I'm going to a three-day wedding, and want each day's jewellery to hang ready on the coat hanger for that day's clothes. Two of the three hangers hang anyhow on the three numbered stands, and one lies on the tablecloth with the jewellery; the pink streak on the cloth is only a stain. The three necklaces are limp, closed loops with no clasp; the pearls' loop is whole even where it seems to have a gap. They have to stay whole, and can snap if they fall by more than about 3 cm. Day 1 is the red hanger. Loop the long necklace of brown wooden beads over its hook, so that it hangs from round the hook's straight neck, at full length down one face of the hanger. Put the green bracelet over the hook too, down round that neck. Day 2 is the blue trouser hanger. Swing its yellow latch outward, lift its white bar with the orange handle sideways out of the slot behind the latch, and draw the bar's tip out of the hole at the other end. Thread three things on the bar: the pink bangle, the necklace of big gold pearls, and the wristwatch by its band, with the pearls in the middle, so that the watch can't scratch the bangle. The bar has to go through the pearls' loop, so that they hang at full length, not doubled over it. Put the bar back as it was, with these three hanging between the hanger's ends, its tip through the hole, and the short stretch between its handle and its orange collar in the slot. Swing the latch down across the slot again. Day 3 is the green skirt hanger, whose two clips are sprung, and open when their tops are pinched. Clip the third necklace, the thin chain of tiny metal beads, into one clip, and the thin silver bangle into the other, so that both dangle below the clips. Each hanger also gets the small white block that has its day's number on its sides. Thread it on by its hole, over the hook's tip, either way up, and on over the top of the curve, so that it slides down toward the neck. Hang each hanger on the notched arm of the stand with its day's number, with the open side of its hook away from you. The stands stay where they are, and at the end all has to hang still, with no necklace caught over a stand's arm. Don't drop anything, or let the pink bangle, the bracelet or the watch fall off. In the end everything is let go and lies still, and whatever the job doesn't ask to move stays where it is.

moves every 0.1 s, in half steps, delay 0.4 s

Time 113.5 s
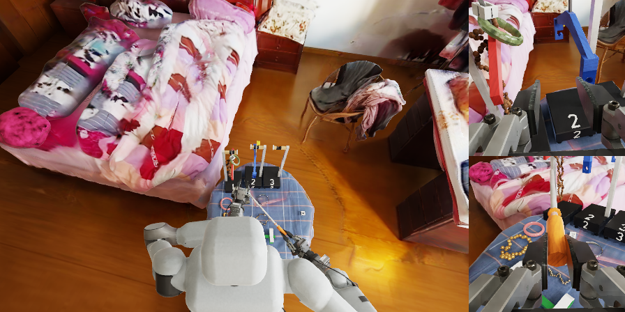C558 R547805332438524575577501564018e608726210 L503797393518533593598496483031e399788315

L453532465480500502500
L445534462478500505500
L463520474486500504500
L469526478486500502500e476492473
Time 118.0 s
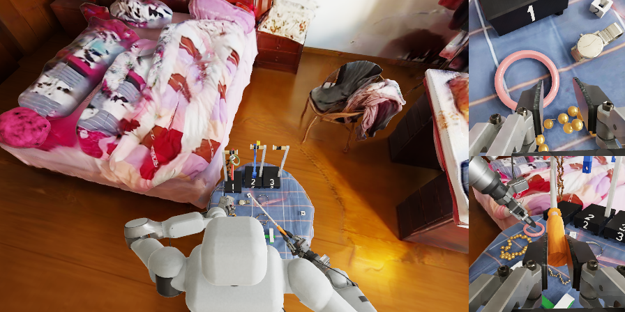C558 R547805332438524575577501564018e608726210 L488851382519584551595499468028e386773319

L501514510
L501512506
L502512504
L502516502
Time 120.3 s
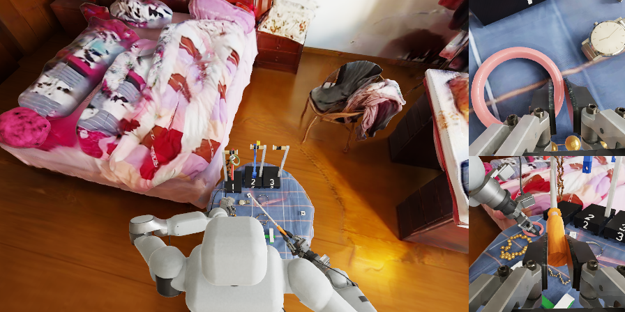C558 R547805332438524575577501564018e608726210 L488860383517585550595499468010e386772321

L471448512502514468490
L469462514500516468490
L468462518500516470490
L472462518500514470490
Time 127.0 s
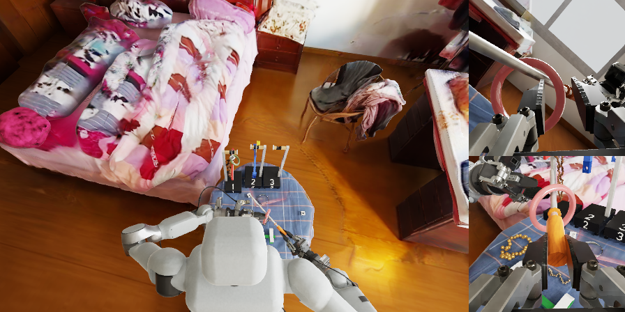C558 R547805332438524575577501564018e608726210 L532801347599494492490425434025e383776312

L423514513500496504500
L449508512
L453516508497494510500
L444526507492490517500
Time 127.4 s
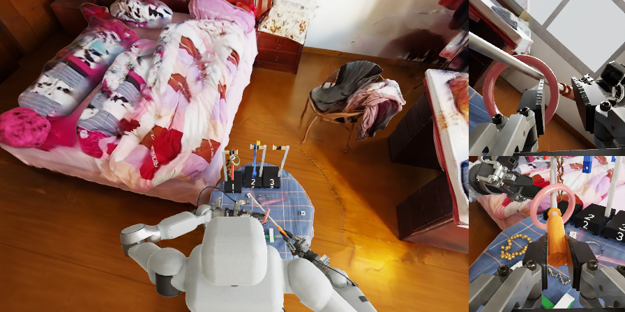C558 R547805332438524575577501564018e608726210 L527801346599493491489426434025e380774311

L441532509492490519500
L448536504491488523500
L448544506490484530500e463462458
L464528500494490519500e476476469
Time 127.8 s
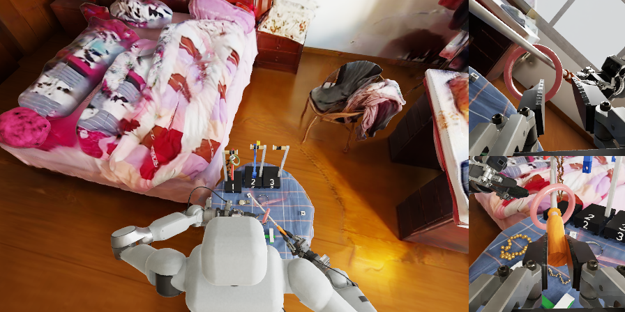C558 R547805332438524575577501564018e608726210 L516805349600501496498424435025e373768306

L468524502494490519500
L458538505491486527500
L450544506490482533500
L458540505490482533500
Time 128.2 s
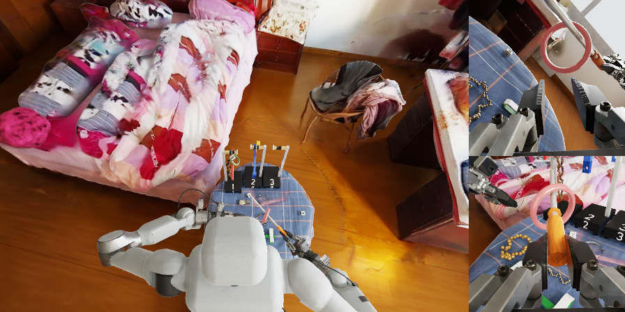C558 R547805332438524575577501564018e608726210 L507813350598517504516421440025e366760299

L462536505492482531500
L464536504494482531500
L468536506494482531500
L474534505494482531500
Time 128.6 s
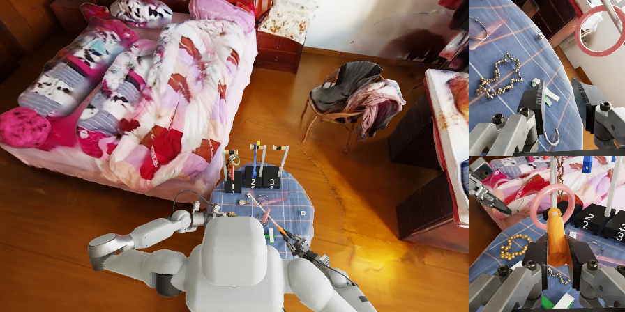C558 R547805332438524575577501564018e608726210 L498823352591539514541424449025e362754295

L479532507496482533500
L483528506496482533500
L495522507498482531500
L499522510498482531500e527550521
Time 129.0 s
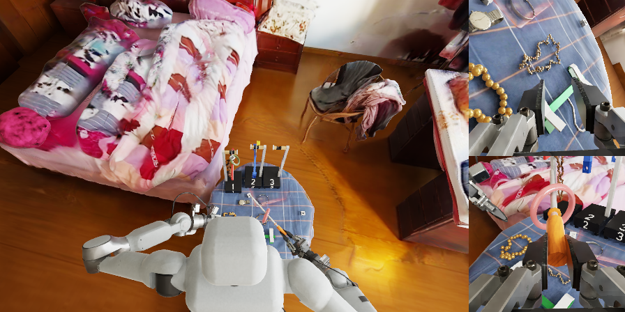C558 R547805332438524575577501564018e608726210 L491832354576560524564434460025e361752293

L505520509500482530500e538564528
L509520509501482528500
L517520508501482528500
L519520508502482530500
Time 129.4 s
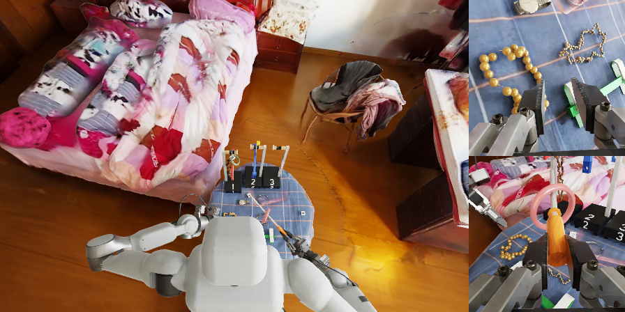C558 R547805332438524575577501564018e608726210 L486840356552579533585455474025e365759297

L525514509503484528500
L526512511503486524500
L523508509502488520500
L517506510504490516500
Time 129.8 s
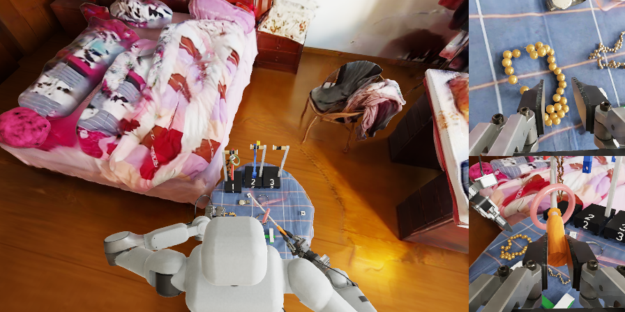C558 R547805332438524575577501564018e608726210 L487844358530587539595474485025e375771304

L515506510504492514500
L513508508502492514500
L513506510504494514500
L513506510504494514500e544424630
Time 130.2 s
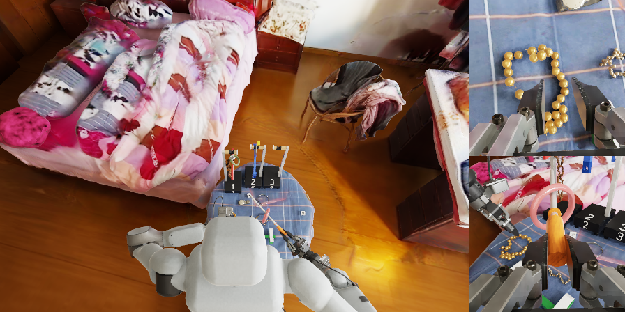C558 R547805332438524575577501564018e608726210 L491846360513589543599488494025e390782312

L507502507503496508500e525418618
L493492523507502507500
L495500505
hold
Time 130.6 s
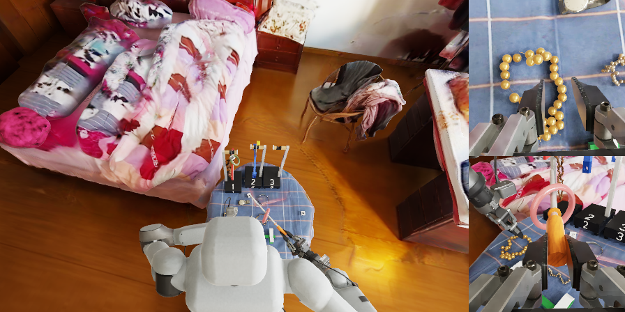C558 R547805332438524575577501564018e608726210 L494848360503590543600497500025e399782322

L498500502
L498500502
L498500502
hold
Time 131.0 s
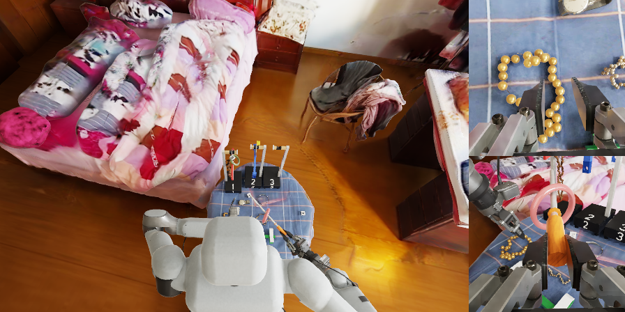C558 R547805332438524575577501564018e608726210 L494848362501589545600499500025e401776331

hold
L499514506
L499528510
L495536511
L497538506500502502500e501492508
L497524504e502486514
L499520506
L503520506
L500522504
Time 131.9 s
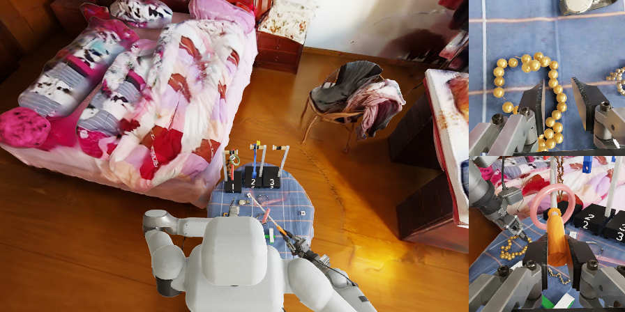C558 R547805332438524575577501564018e608726210 L493854363501589545600499499025e401776331

L500514500
L502512498e504488514
L504514498e506486515
L502514502
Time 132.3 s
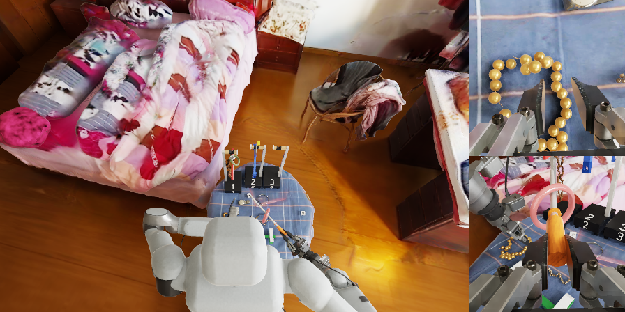C558 R547805332438524575577501564018e608726210 L493857365501589545600500499025e401775332

L502514502
L502514500
L502510498500502500474
L501506496500502500474e503494506
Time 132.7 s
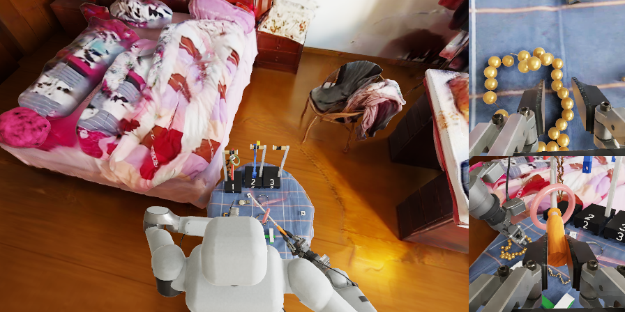C558 R547805332438524575577501564018e608726210 L493860365501589545600500499025e402774333

L504502498500500500484e503494506
L502500498500500500492
L502500498500500500492
L502500498500500500492
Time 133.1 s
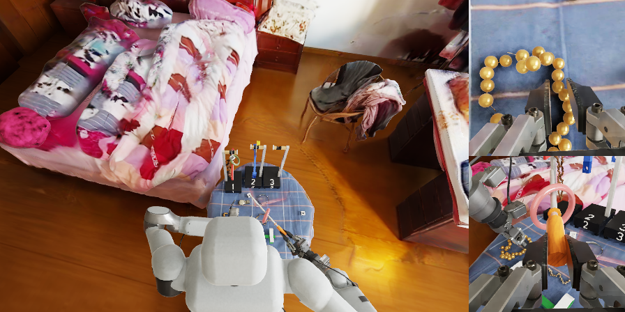C558 R547805332438524575577501564018e608726210 L493862365501589545600499499008e402774334

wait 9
L496468497
L489434493
L488412497502502498492
L488410499502504498492
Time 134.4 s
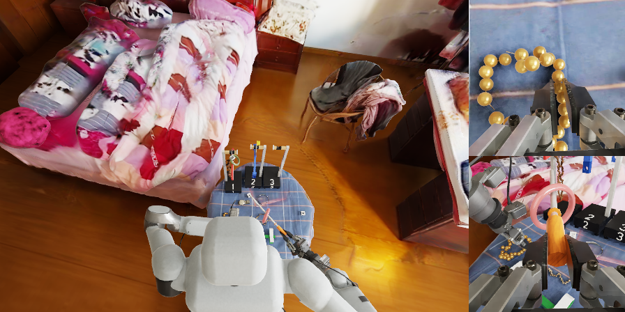C558 R547805332438524575577501564018e608726210 L493862365501589545600500499008e402773335

L490410503504512498492
L493410511508518497492e462432517
L492410517509524495492e451420512
L493410523511530495492
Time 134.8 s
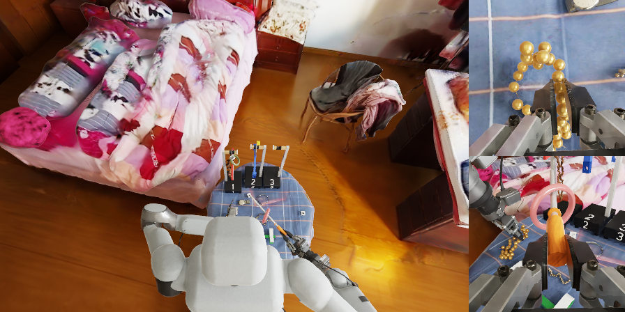C558 R547805332438524575577501564018e608726210 L490846362502589545600500496008e397766336

L491416525512534497492
L495418525512536497492
L497420529513536494492
L498422531513536494492
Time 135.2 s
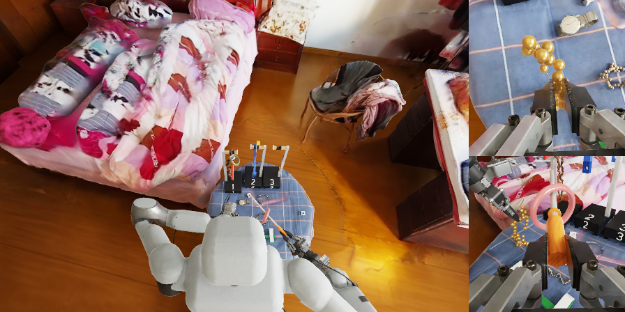C558 R547805332438524575577501564018e608726210 L489831365512587548598497481008e390755337

L502426534513534494492
L509426539515534494492
L520432544515536494492
L526438547514534496492
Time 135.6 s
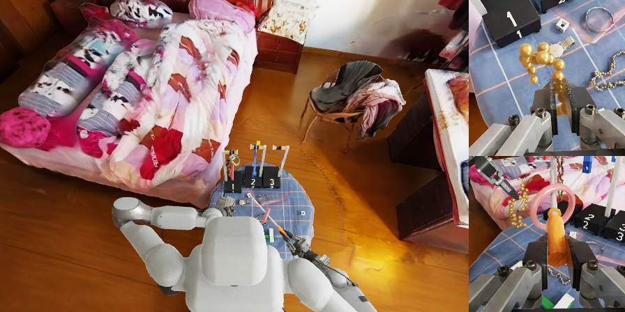C558 R547805332438524575577501564018e608726210 L490817368529582549589496454008e378742331

L533442554514532496492e499450508
L541444557513534494492e508446519
L544450559514534496492
L544454559514534498492
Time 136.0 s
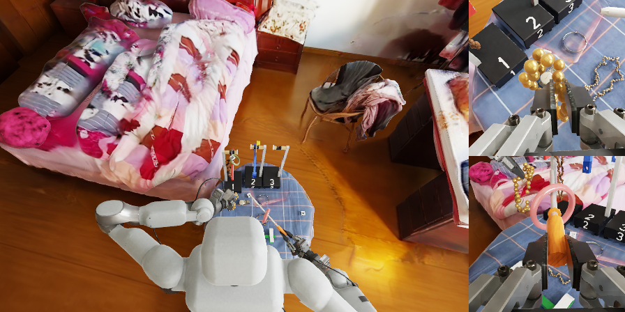C558 R547805332438524575577501564018e608726210 L495804374545577546573498432008e372733326

L532472532508518499492
L515488510e514462516
L510498487e512458513
L503498492
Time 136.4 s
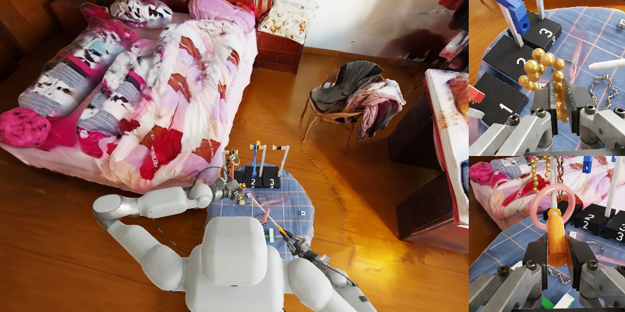C558 R547805332438524575577501564018e608726210 L505795383559571538552502415008e373725329

L503498494
L509498493
L513498488e511470511
L510498487e513464510
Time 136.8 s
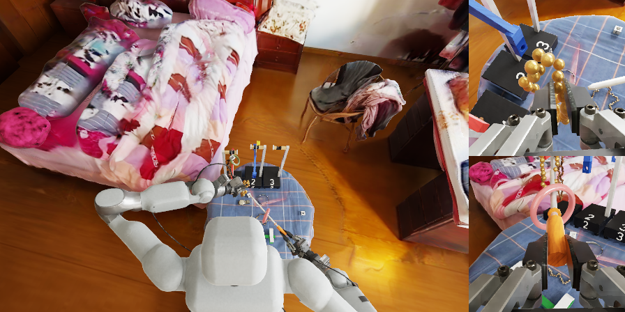C558 R547805332438524575577501564018e608726210 L507793384560570539552503414008e376720333

L503498494
hold
hold
hold
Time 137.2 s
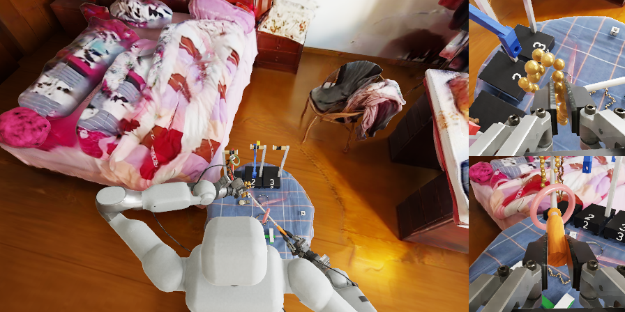C558 R547805332438524575577501564018e608726210 L509794381560570539552503414008e377717334

hold
hold
hold
hold
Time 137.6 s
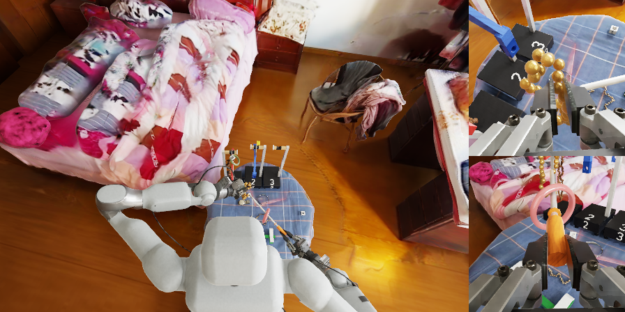C558 R547805332438524575577501564018e608726210 L510794381560570539552503414008e378715334

hold
hold
hold
hold
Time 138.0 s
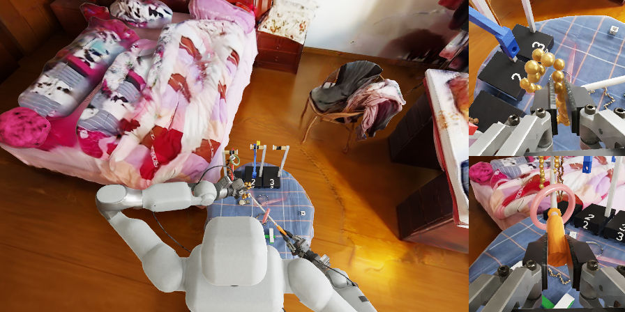C558 R547805332438524575577501564018e608726210 L510793381560570539552503414008e378715334

hold
hold
hold
hold
